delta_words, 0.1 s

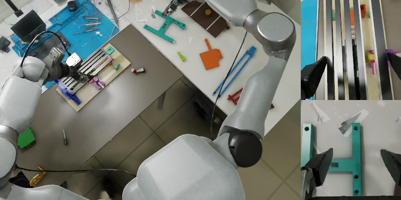R 81 1001 733, -37 89 25, 55 0 84, 71. L -280 970 400, 35 87 35, 71 0 -71, 84. Camera 1074, 0 96 26, 100 0 0

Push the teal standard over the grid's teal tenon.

R left 3 down 7 away 3 tipaway 0 close 23 L right 0 tipaway 0 close 41
